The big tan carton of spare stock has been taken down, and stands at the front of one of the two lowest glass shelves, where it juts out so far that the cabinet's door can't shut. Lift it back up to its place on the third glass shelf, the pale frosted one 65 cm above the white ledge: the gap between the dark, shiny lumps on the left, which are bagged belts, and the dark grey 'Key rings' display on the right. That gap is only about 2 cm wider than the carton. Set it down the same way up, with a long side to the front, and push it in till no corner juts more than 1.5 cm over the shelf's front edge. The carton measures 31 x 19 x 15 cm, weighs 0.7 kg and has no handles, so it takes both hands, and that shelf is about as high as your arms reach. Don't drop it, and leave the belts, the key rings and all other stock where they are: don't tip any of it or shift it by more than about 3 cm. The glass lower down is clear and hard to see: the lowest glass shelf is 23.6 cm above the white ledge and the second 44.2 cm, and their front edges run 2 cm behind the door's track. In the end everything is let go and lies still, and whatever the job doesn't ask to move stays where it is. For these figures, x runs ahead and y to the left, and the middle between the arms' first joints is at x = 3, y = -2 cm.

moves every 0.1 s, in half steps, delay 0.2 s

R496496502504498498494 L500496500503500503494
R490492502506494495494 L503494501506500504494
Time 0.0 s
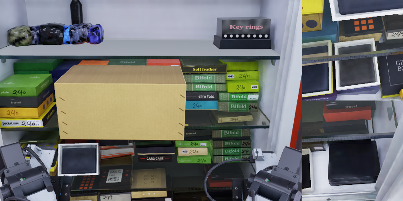C520 R569622418501552585600499500098 L435623423502554584600501497098

R478482506517488488500 L505484502518502510500
R464476508527482481500 L507474501526502514500
R456468509534476478500 L511464504532504518500
R458460510538476478500 L512456508538506520500
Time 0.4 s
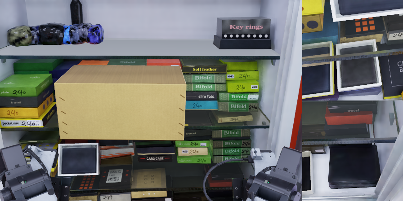C520 R567621419499549587600496503093 L435623422500551586600504497093

R462454513539478480500 L511454510538508520500
R458452515541476479500 L511452510540508521500
R458450513542474481500 L515446509540510521500
R462450513544478480500 L517446508540512521500
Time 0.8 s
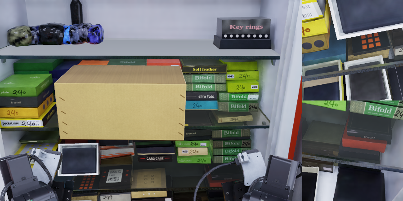C520 R559618420490535593597483516093 L436620422496538592599514498093

R463448510544478482500 L519442507540512521500
R456446509546474481500 L519444507540512521500
R461444507547478483500 L520444504540512521500
R459444508548478480500 L519442502541512523500
